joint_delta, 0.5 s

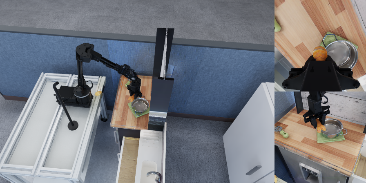R joints 5 9 26 3 53 -55, 297 26 73, 1 -1 -100, 85 -53 1, 20. Camera 404 -693 1028, -8 62 -78, 99 13 0

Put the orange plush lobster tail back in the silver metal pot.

R437591395515520314480
